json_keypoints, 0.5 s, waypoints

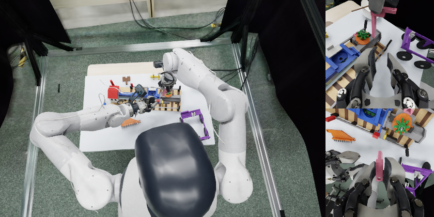R 481 -23 214, -7 20 -98, 22 -95 -21, 13. L 427 31 174, 39 -86 -33, -82 -49 31, 20. Camera 9 16 1235, 33 -2 -94, -5 -100 0
{"right": {"points": [489.5, -46.6, 331.3, 477.6, -7.4, 217.4, 484.9, -38.6, 210.6]}, "left": {"points": [380.2, 134.4, 213.4, 410.3, 21.4, 180.0, 442.9, 40.7, 167.8]}}

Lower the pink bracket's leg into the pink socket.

{"right": {"points": [510.7, -47.8, 296.3, 531.4, -34.5, 178.4, 531.0, -54.5, 177.8]}, "left": {"points": [409.5, 136.4, 167.6, 469.4, 38.6, 126.8, 496.4, 67.0, 118.1]}}
